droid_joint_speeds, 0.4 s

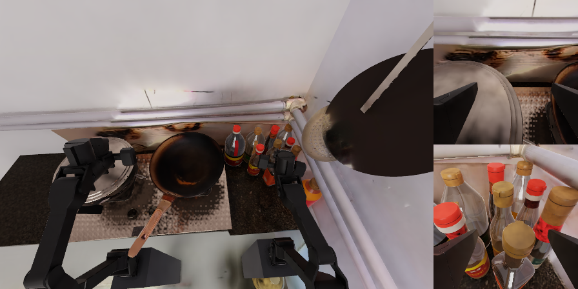R joints 0 62 46 -11 17 8, 354 -363 234, 85 -30 -44, -32 -95 1, 82. L joints -1 68 81 -42 -1 0, 357 307 358, 87 0 -49, 0 -100 0, 86. Camera -60 -62 885, 62 -3 -79, -6 -100 -2

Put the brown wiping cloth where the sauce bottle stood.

[-0.02, -0.10, -0.06, -0.03, -0.05, -0.02, 0.05, 0.00, 0.00, 0.00, 0.00, 0.00, 0.00, 0.00]
